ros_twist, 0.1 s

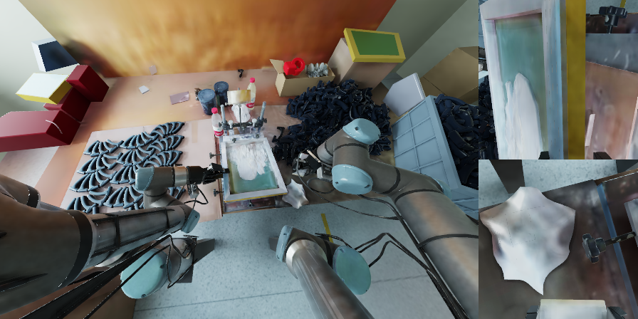R 346 -258 156, 4 14 -99, 19 97 14, 55. L 338 89 164, 26 -83 -50, -21 46 -86, 36. Camera 106 29 741, 46 -1 -89, -1 -100 0

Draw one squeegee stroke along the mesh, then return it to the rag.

right_twist: {linear: {x: 0.034, y: 0.003, z: 0.039}, angular: {x: -0.06, y: -0.31, z: 0.12}}
right_gripper: {position: 0.016}
left_twist: {linear: {x: 0.000, y: -0.005, z: -0.036}, angular: {x: 0.10, y: -0.08, z: -0.10}}
left_gripper: {position: 0.036}
